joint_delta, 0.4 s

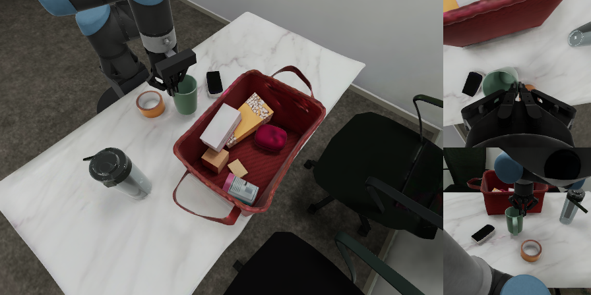R joints -201 -101 130 -117 -92 -11, 374 -8 149, -4 -2 -100, -17 -99 3, 5. Camera 770 -222 603, -31 33 -89, 74 67 -1

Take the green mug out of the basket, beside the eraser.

R476463579432536473495
